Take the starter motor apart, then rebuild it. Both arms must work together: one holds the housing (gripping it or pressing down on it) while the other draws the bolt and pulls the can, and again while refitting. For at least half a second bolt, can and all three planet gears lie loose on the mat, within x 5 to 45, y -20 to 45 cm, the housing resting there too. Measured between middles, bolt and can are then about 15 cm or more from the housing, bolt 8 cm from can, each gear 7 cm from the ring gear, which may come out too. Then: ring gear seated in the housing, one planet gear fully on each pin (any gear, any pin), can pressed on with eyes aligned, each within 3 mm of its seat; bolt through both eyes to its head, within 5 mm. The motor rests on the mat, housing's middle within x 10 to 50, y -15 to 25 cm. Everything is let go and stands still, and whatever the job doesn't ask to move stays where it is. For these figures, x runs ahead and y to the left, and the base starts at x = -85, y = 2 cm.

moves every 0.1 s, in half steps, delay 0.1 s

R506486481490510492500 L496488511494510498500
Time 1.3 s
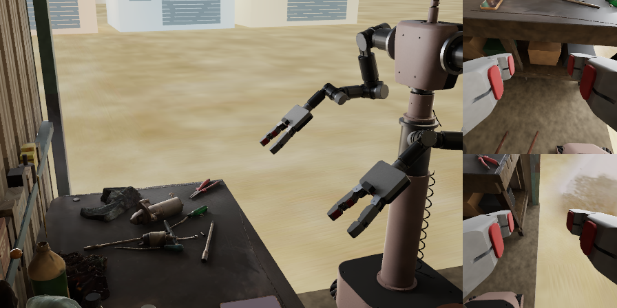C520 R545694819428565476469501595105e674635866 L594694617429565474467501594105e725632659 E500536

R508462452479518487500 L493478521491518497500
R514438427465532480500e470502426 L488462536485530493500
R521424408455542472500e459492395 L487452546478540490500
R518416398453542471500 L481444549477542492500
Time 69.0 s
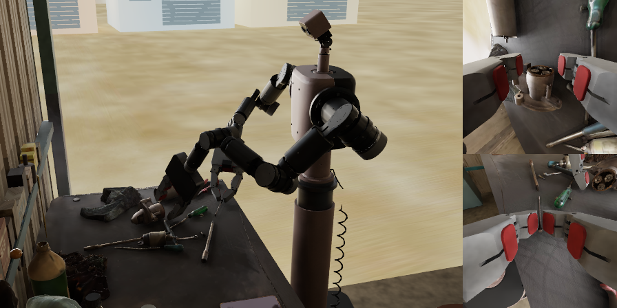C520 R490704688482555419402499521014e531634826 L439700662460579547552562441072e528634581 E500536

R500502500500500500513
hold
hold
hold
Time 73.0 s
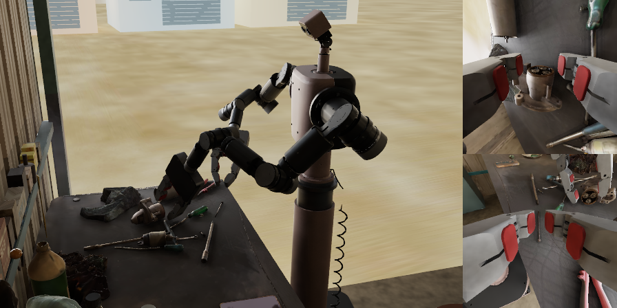C520 R491688691482556419402500521027e532629830 L439700662460579547552562441072e529635581 E500536

R500500500500500500505
hold
hold
hold
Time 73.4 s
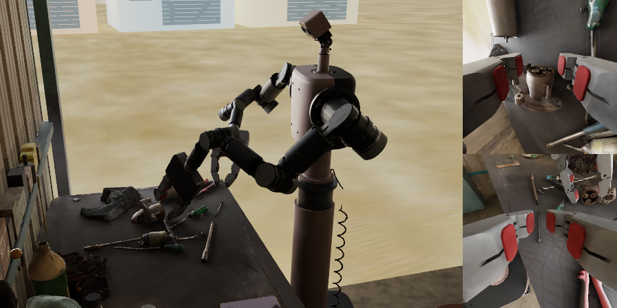C520 R491688691482556419402500521029e532629830 L439700662460579547552562441072e529635581 E500536

hold
R500500500500500500506
R500500500500500500505
hold
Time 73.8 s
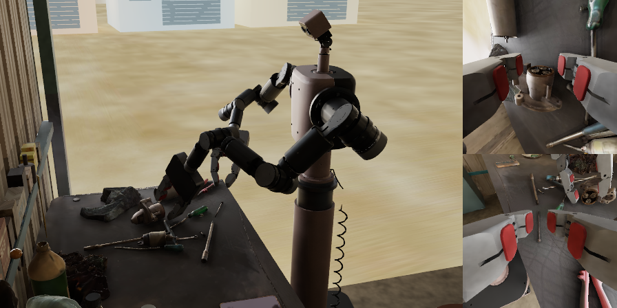C520 R491688691482556419402500521033e532629830 L439700662460579547552562441072e529635581 E500536

hold
hold
hold
hold
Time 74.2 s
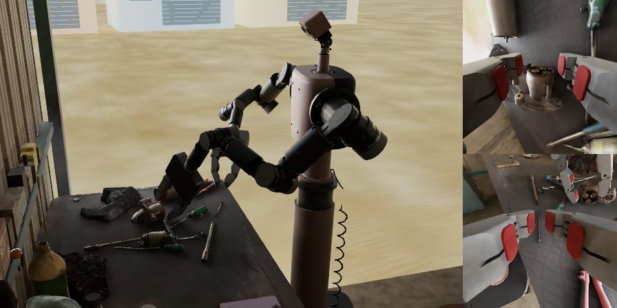C520 R491688691482556419402500521025e532629830 L439700662460579547552562441072e529635581 E500536

R500500500500500500507
hold
hold
hold
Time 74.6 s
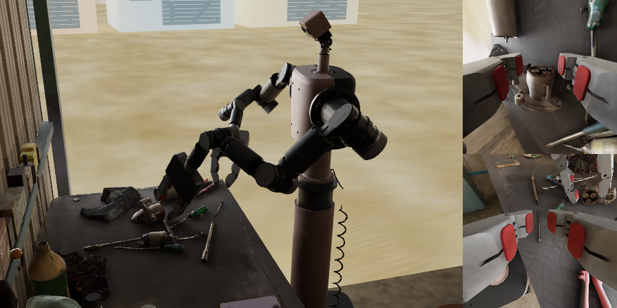C520 R491688691482556419402500521032e532629830 L439700662460579547552562441072e529635581 E500536

hold
hold
R500502500500500500506
R500502500500500500505
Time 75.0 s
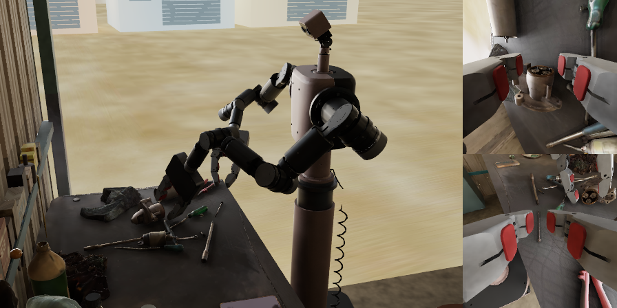C520 R491688691482556419402500521032e532629830 L439700662460579547552562441072e529635581 E500536

hold
hold
hold
hold
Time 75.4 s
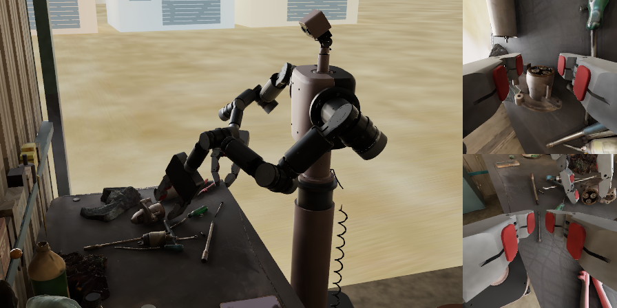C520 R491688691482556419402500521025e532629830 L439700662460579547552562441072e529635581 E500536

R500500500500500500507
R500500500500500500505
hold
hold
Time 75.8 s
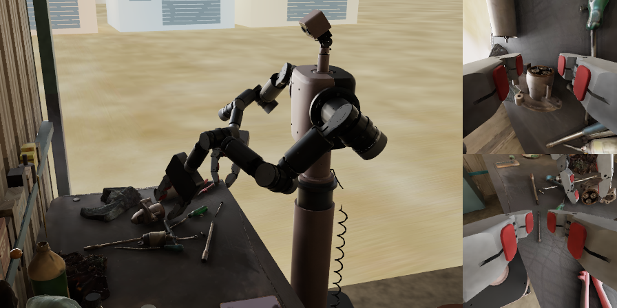C520 R491688691482556419402500521031e532629830 L439700662460579547552562441072e529635581 E500536

hold
hold
R500500500500500500506
R500500500500500500506
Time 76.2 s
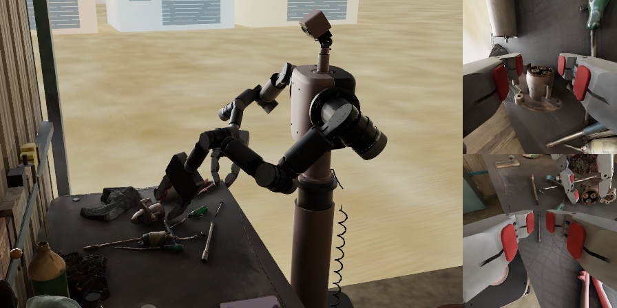C520 R491688691482556419402500521030e532629830 L439700662460579547552562441072e529635581 E500536

hold
hold
hold
hold
